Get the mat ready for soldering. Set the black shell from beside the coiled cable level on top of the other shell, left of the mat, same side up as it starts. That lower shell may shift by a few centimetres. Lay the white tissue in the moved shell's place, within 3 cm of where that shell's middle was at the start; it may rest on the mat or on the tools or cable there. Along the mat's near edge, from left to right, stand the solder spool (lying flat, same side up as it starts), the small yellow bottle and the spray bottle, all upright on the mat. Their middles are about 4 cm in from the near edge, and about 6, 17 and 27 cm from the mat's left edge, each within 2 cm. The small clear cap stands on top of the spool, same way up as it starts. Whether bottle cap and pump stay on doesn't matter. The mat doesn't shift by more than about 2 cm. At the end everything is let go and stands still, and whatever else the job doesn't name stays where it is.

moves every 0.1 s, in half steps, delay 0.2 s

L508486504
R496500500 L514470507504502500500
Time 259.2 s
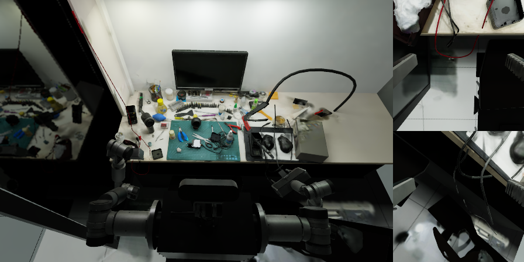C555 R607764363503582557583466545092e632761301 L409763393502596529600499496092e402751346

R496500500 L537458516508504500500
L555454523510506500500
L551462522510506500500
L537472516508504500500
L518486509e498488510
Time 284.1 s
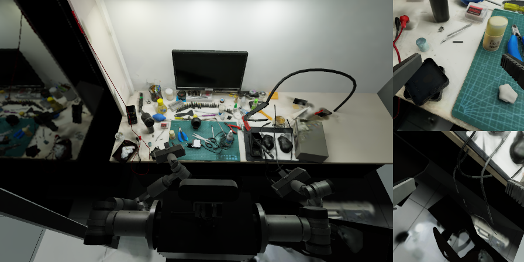C555 R607764363503582557583466545092e632761301 L450770420472560574594504533082e424763330

hold
hold
L504502504500504500500e492500500
L515510513498514502500e476500507
L525520523496528502500e459500514
L535528528496538502500e439498519
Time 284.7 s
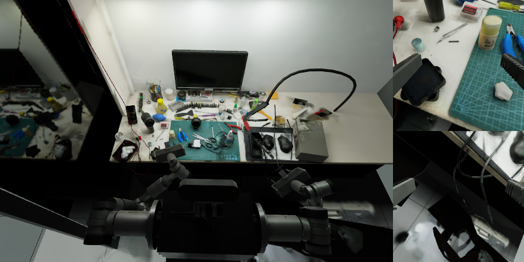C555 R607764363503582557583466545092e632761301 L452771420475561575596503529082e423763329

L541534524494544502500e427492524
L543536516492548502500e419486526
L538536506490546500500e417482524
L534532496490544498500e417476522
L527526489490540496500e421474520
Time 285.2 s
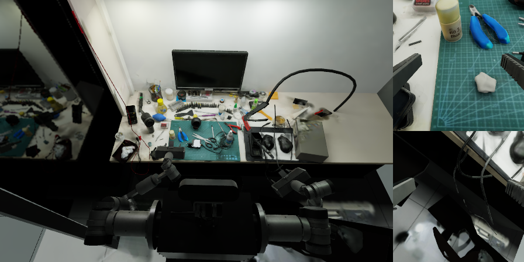C555 R607764363503582557583466545092e632761301 L462780425504566575599505491082e407761334

L521522483492532496500e433474515
L513514483494524496500e450480510
L506506490496514498500e470488505
Le488494503
hold
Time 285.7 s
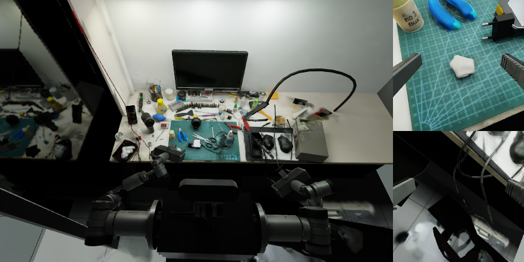C555 R607764363503582557583466545092e632761301 L469786421528571564592500460082e390755338

hold
hold
hold
L502506502500500500480
L504510502500500500480
L502510502500500500488e517518479
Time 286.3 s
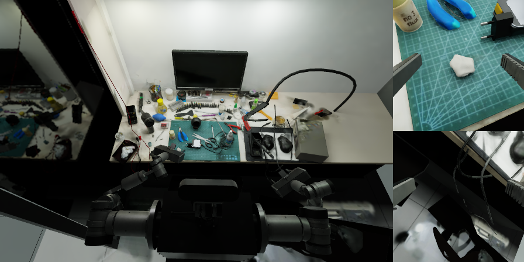C555 R607764363503582557583466545092e632761301 L469785422528571565592500460074e390755338

L502508504e521522475
L504510502
L504508502
L502506500
L500506500e511512483
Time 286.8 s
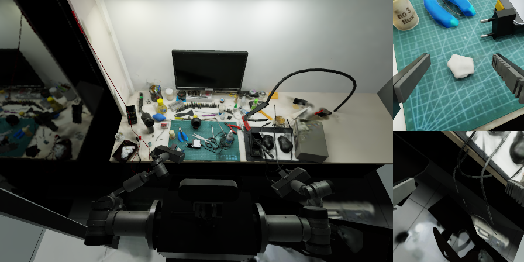C555 R607764363503582557583466545092e632761301 L469788423528571564592500460064e393758336

L500506502e515514481
L502506500
L502506500
L500506500
L500504500
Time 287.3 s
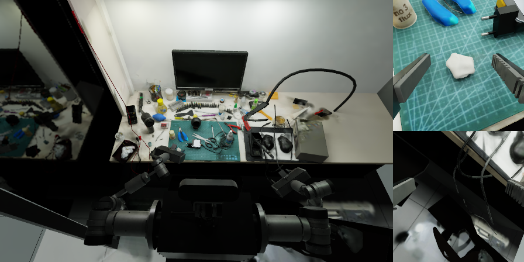C555 R607764363503582557583466545092e632761301 L469789423528571564592500460064e395760333

L500504500
L500506502e509510488
L500506502e511510485
L502506500
L500504500
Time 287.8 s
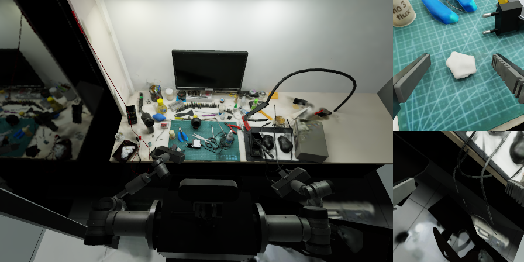C555 R607764363503582557583466545092e632761301 L469791423528571564592500460064e396760332

L500504500
L500504500
hold
hold
hold
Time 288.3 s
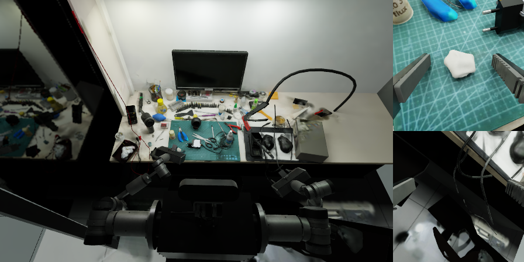C555 R607764363503582557583466545092e632761301 L470792423528571564592500460064e396761331

hold
L500500500500500498460
L500500500500500498460
L500500500500500500460
L500500500500500500460
L500500500500500500473
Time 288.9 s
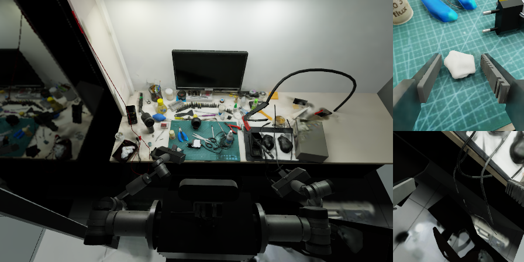C555 R607764363503582557583466545092e632761301 L470792423529571565592499460034e396761331

L500500500500500500476
L500500500500500500476
L500500500500500500476
L502486500
L502472500
L518452507500504500490
L533438512500506500490
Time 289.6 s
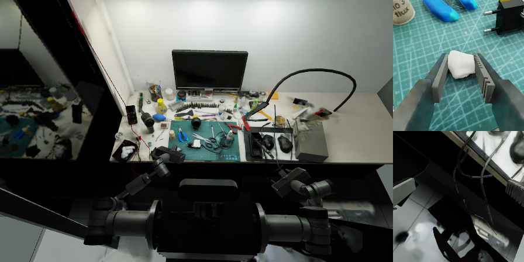C555 R607764363503582557583466545092e632761301 L469789423528571565592500461026e398760334

L555436519502508500490
L569444525502512500490
L571448525500512500490
L565452523500510500490e556472539
L549462516500508498490e545482524
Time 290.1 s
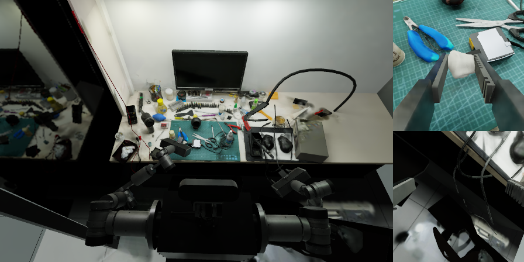C555 R607764363503582557583466545092e632761301 L482776428533571563589500454026e405755343

L535474510500506498490
L516488505
L504496502
hold
hold
